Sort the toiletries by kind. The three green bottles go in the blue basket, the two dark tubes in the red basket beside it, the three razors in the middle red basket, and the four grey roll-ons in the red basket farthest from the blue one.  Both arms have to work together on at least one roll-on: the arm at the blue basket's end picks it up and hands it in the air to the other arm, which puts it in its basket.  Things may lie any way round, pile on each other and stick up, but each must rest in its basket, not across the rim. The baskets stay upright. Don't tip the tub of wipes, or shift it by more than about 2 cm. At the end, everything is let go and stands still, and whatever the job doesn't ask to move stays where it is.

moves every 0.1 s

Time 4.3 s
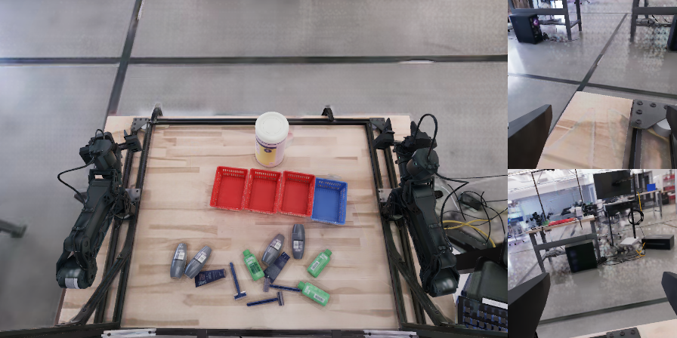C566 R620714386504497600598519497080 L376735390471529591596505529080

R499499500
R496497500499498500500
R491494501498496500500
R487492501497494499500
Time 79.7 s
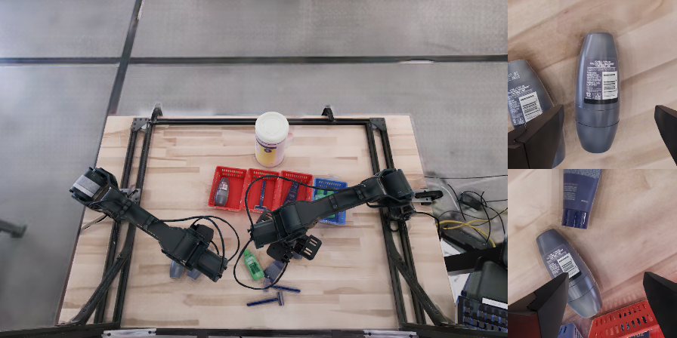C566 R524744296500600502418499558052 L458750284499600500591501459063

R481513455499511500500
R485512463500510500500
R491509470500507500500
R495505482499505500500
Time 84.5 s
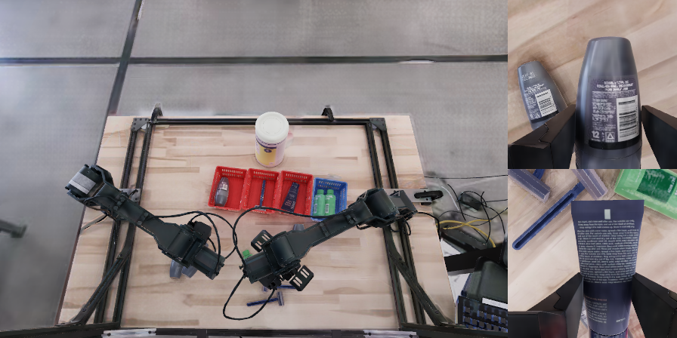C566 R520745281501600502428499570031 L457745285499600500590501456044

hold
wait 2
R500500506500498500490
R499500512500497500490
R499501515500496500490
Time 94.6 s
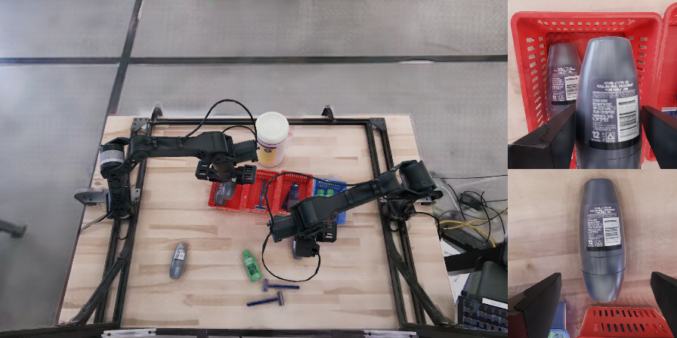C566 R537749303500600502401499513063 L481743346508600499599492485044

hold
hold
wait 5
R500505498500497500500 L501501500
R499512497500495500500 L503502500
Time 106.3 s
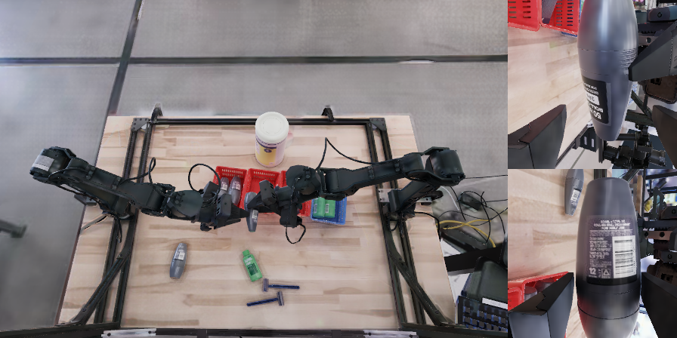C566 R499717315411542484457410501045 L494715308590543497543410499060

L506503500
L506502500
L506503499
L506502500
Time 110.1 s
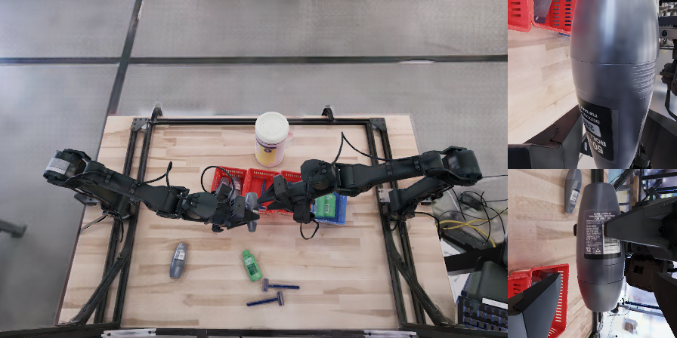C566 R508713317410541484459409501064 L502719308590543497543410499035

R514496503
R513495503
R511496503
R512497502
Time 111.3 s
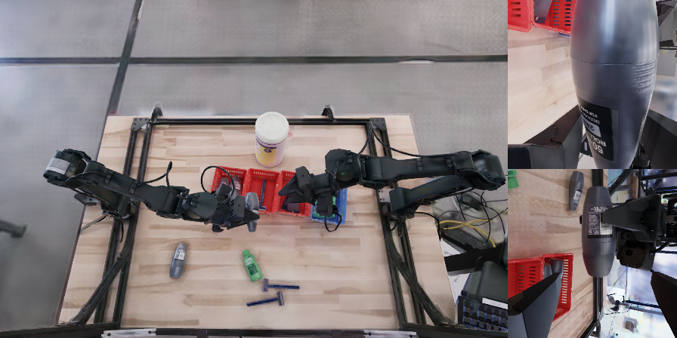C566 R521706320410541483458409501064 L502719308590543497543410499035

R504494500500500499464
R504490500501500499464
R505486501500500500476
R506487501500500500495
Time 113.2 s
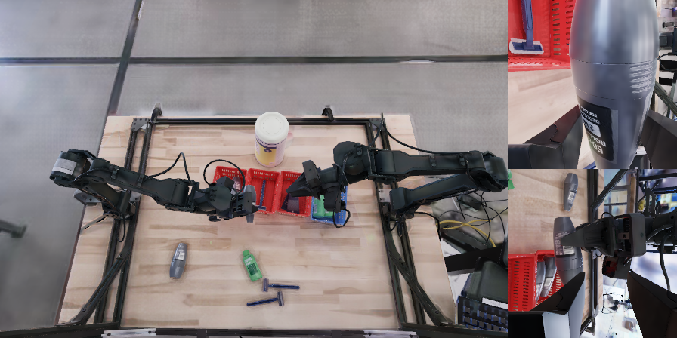C566 R524699320411541484458409501029 L499729318575566507566425491035

L485523526507498521490
L481521527506498522490
L478519527506499523490
L475516526505499523490
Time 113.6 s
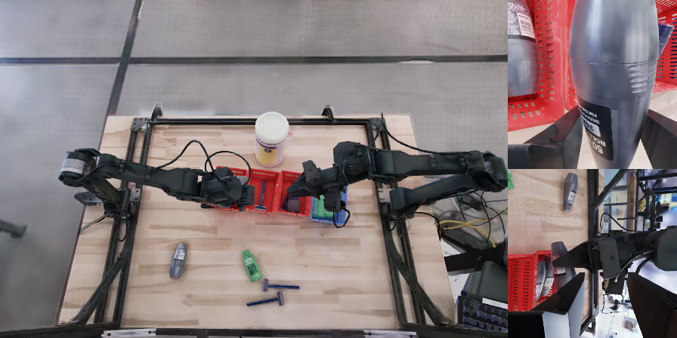C566 R524699320411542484458409501029 L491737329552584516585450487035

L473513525504500523490
L472509522503500522490
L471507520502500521490
L471504517501500519490
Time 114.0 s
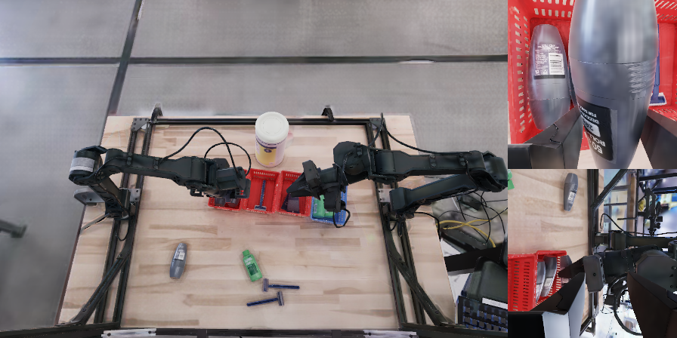C566 R524699320411542484458409501029 L480740338525595519596478485035

L473502515500500517490
L477500512500500515490
L480499510500500513490
L486498506499500509490
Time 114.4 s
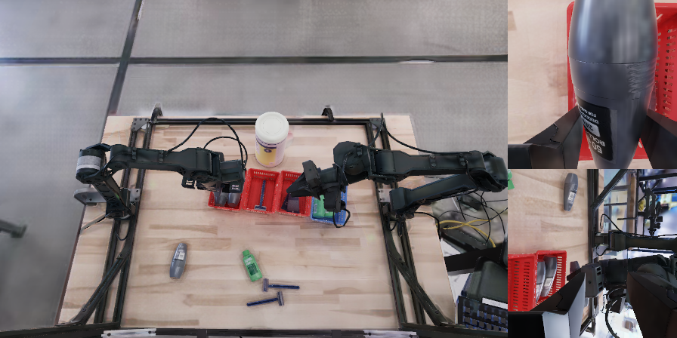C566 R524699320411542484458409501029 L471740342505598519599497485035

L492499504499500505490
L497500501
hold
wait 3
R498502498501499499500
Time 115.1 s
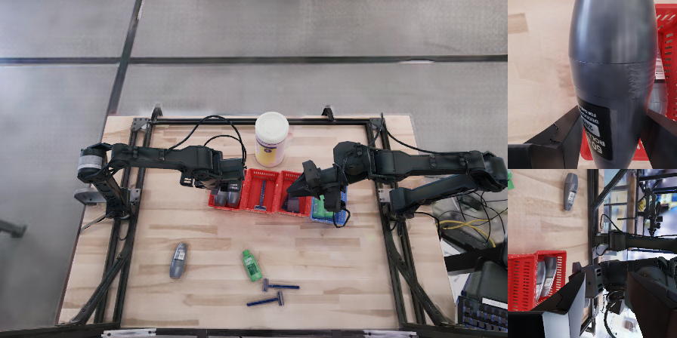C566 R524699320411542483458409501029 L470740343502598518599500485035

R493505492505496497500
R486510481511492494500
R481516471517487492500
R478523462522483490500
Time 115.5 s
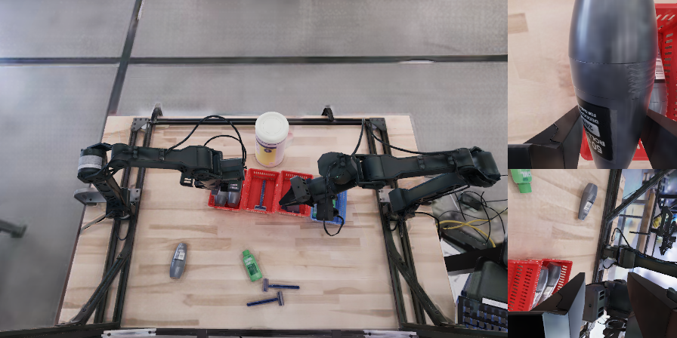C566 R519704311418553480451415479029 L470740343502598518599500485035

R477530453526478489500
R480535444529473488500
R484541439532471488500
R490545435533468489500
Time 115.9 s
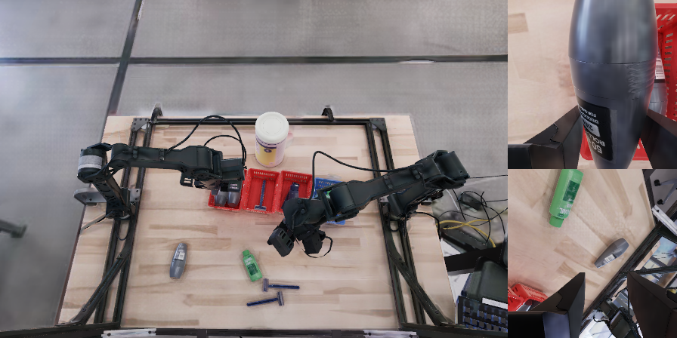C566 R511719289437575478456443431029 L470740343502598518599500485035

R496547434532466490500
R504548435530465491500
R510547441529467492500
R514543448526469493500
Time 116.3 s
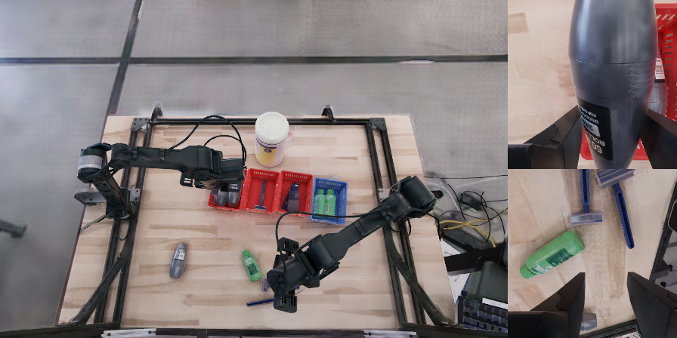C566 R514739264458590486493482402029 L470740343502598518599500485035

R514536458521474494500
R512528470515480496500
R508517483509488498500
R504506493504495499500
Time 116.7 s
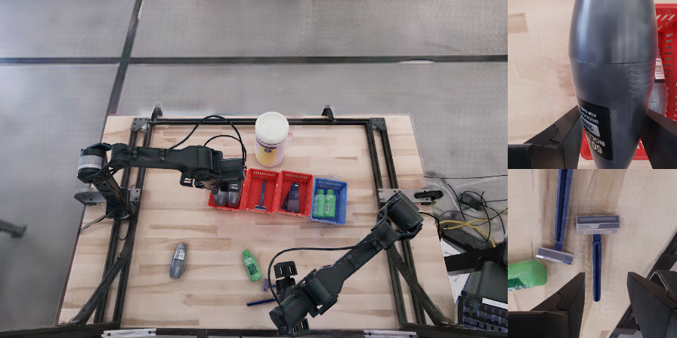C566 R518749254466594494517500401029 L470740343502598518599500485035

hold
hold
hold
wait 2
R497506500
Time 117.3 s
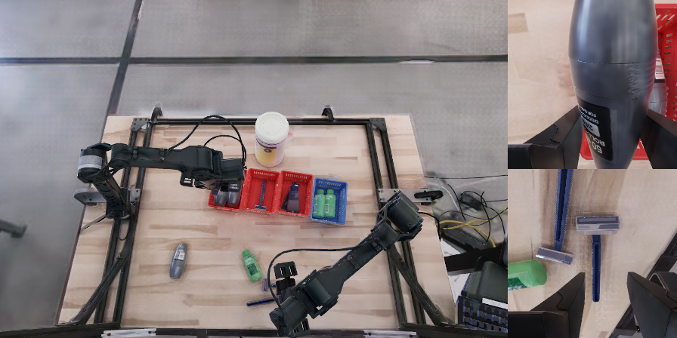C566 R518749253466594494517500401029 L470740343502598518599500485035

R495511500 L501501500
R494514500 L500503501
R495515500 L500503500
R495515500 L500503500
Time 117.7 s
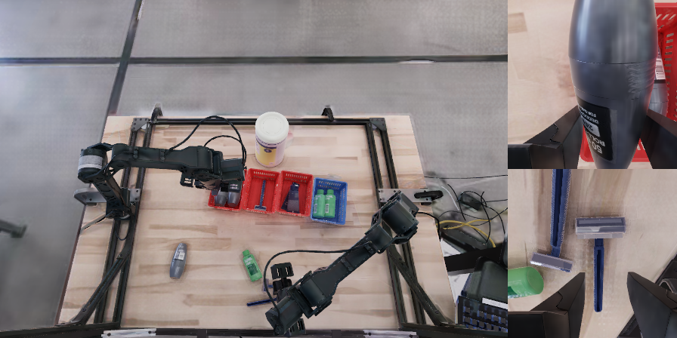C566 R516754253466594495517500401029 L470741343502598518599500485035

R495515499 L500503500
R495515500 L500502500
R496512500 L500502499
R496511500 L500505499
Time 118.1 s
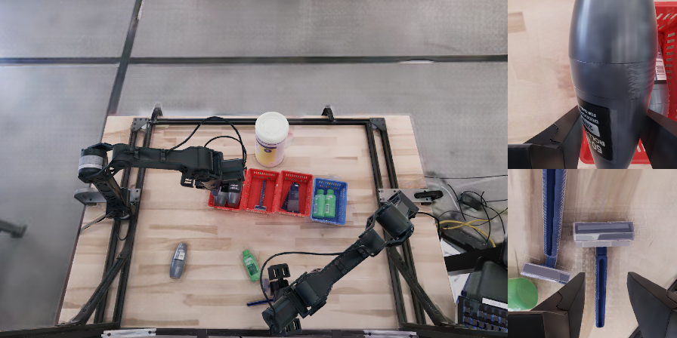C566 R514759253466594495517500401029 L470742343502598518599500485035

R497511499 L500508500
R497508499 L499510500
R497507499 L500509500
R498505499 L500509500
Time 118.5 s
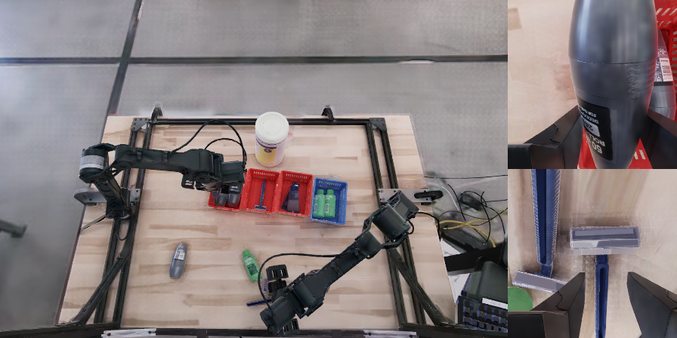C566 R513762253466594495517500401029 L470745343502598518599500485035

R499504499 L500509500
R499503500 L500508500
R499504500 L500509500
R499503500500499500471 L500507500500500500514
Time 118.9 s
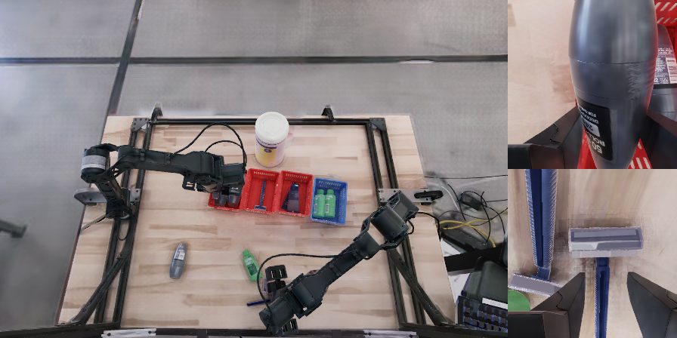C566 R512764253466594495517500401023 L470748343502598518599500485036

R499501500500499500471 L500505500500501500505
R500501500500499500483 L500502500
R500500500500500500491
R501495501500500500491 L500495500
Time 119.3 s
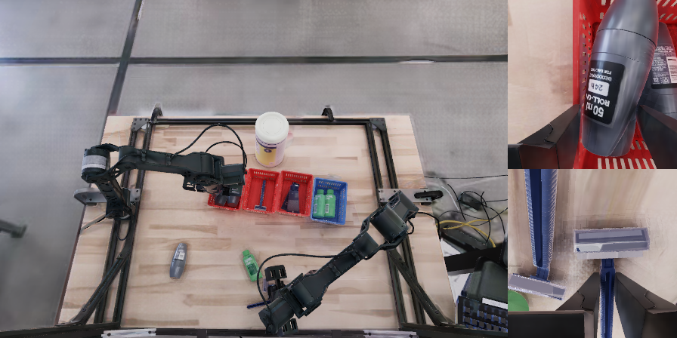C566 R512764253466594494518500402009 L470749343503598518599500485039

R501488500500500500491 L500489500
R500487500 L500486499
R500486499 L500489500
R500486500 L499492500
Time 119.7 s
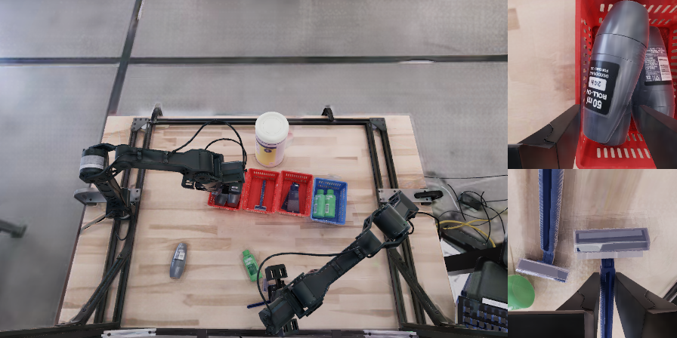C566 R512759253466594494518501402009 L470745343503598518599500485039

R501484500 L500492500
R501485500 L500492500
R500484500 L500491500
R500484500 L500492499
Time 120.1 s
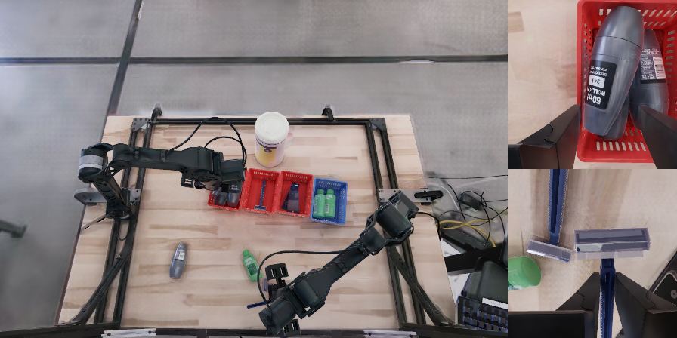C566 R512753253466594494518501402009 L470741343503598518599500485039

R500491500 L500495500
R500493500 L499497500500500501525
R500493500 L500497500500500500525
R500492500 L500496500500500500516
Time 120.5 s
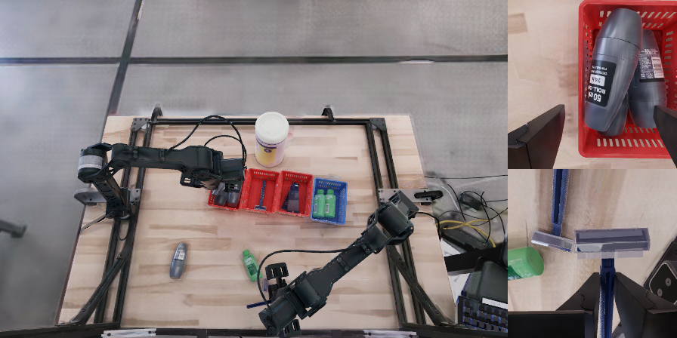C566 R512749253466594494518501402009 L470740343502598518599500485063

R501492500 L500497500
R501493500 L500497500
R500494500 L500497500
R499494501 L500497500
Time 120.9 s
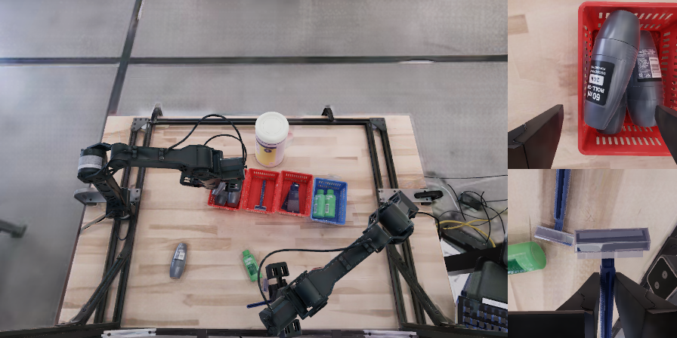C566 R512747253466594495518501402009 L470739343502598518599500485064

R500494500 L500498500
R500494499 L500498500
R500495500 L500498500
R500495500 L500497500
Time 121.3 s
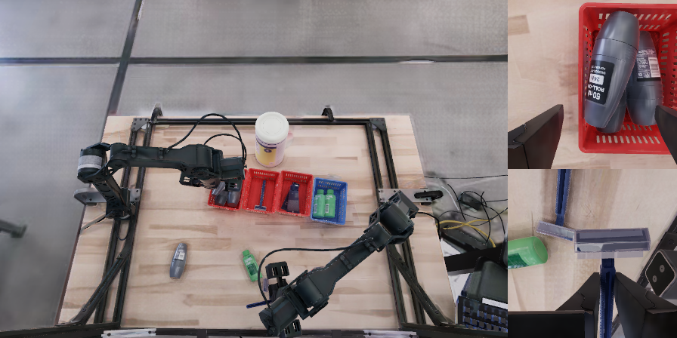C566 R512745253466594494517501402009 L470738343502598518599500485064

R501496500 L500497500
R500494500 L500498500
R500495500 L499498500
R500495500 L500498500
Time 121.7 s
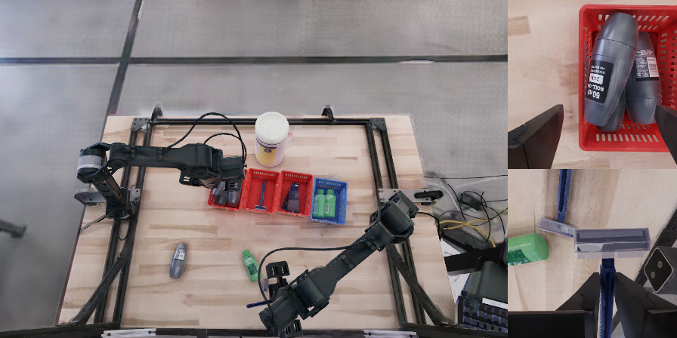C566 R512743253466594494517501402009 L470737343502598518599500485064

R500495500 L500498500
R500496500
hold
hold
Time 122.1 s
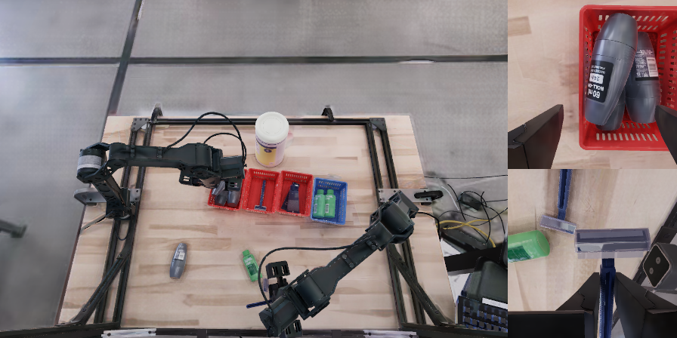C566 R512742253466594494517501402009 L470737343502598518599500485064

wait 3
L500501495
L499503481499499499500
L496507463497499498500
L491511447494498498500
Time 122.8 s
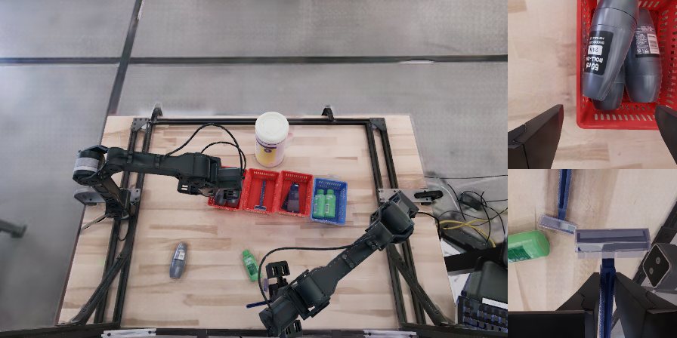C566 R512742253466594494517500402009 L469738333504599517599499485064

L486513436493498498500
L478514430492498499500
L469515429492498501500
L461516433493498502500
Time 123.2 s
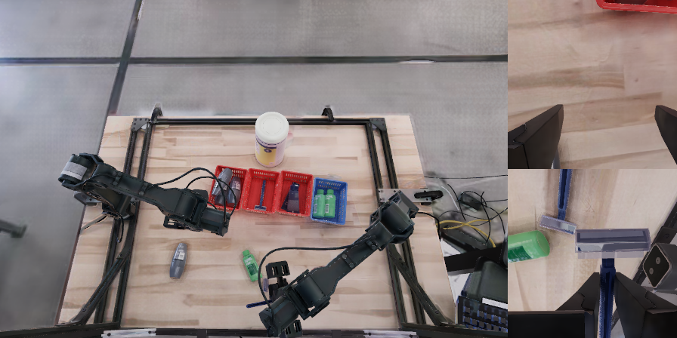C566 R512742253466594494517501402009 L458744307504600507599497489064

L457515441493498502500
L457514451494498503500
L461512463495498503500
L468509474497498503500
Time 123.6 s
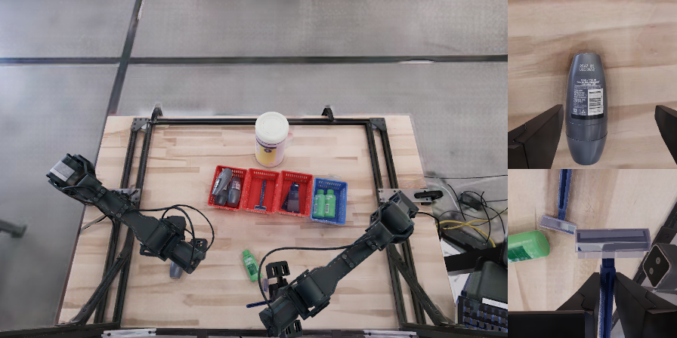C566 R512742253466594494517501402009 L442749289500600500600500491064

L480506485498498502500
L492502494
L498501499
hold
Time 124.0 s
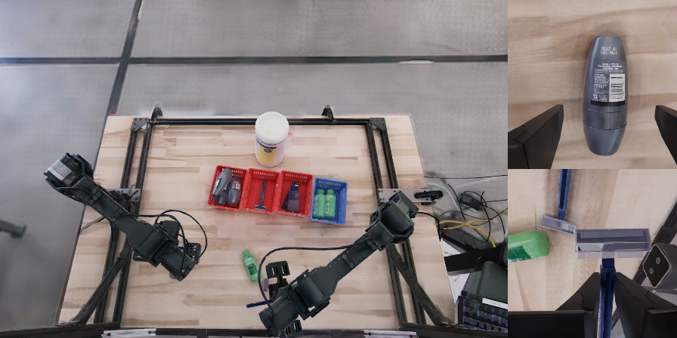C566 R512742253466594494517501402009 L439750287500600499600500493064

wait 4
R499500504499502500491
R495500512498507498491
R490501524497514496491
R486501535496522495491
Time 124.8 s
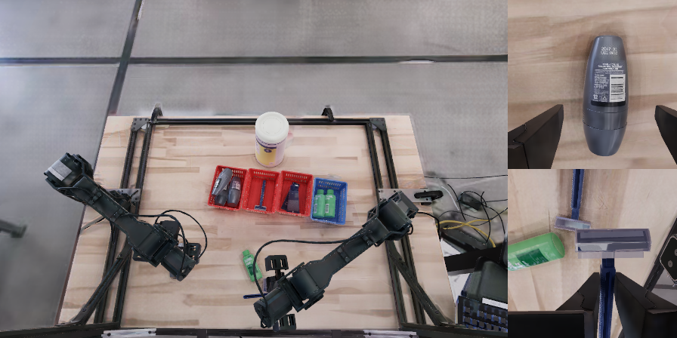C566 R510742259468595496505497400009 L438750287499600499600500493064

R484501547495528494491
R483501556494534493491
R485501562493538492491
R487501567493541493491
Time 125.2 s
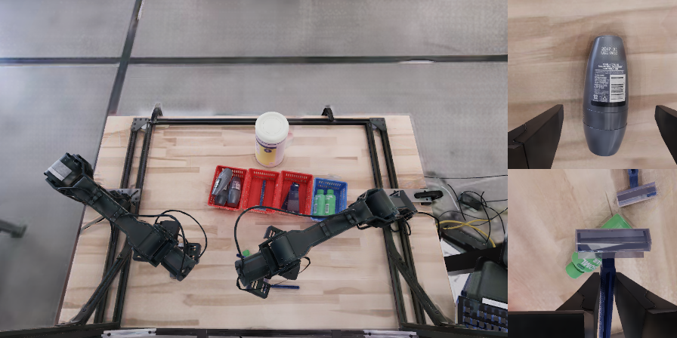C566 R504742282476597502457492410009 L438750287499600499600500493064

R491501570492543493491
R496501571493544492491
R501500570493544492491
R505499567494543493491
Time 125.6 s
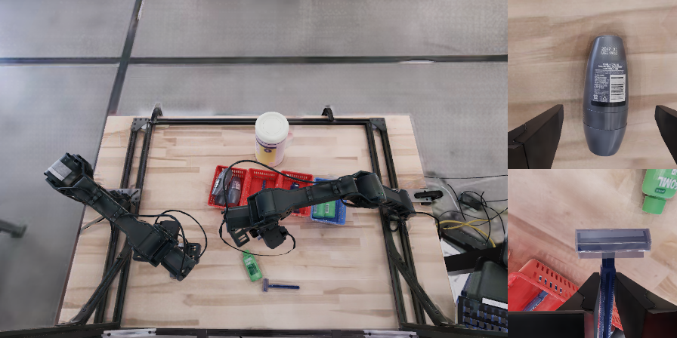C566 R503741311488599505413492452009 L438750287499600499600500493064

R508500562494541493491
R509499555495538494491
R511499547496533495491
R511500538497527496491
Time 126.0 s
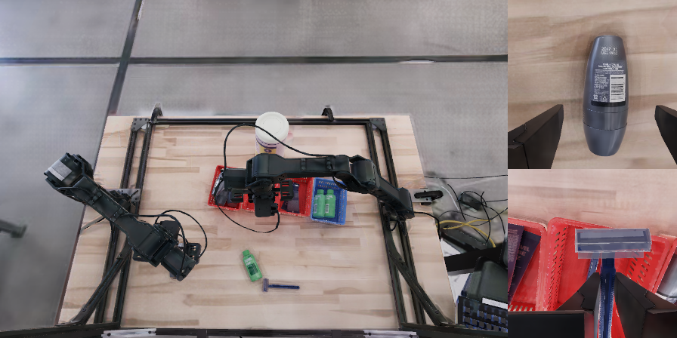C566 R506741332498600504400498501009 L438750287499600499600500493064

R508499528497520497491
R506499516498512498491
R502500506499505499491
hold
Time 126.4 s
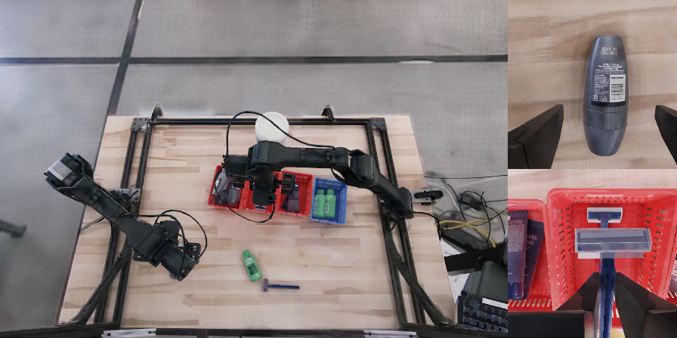C566 R508741338500600502401500516009 L438750287499600499600500493064

hold
hold
hold
R502502498
R505503497
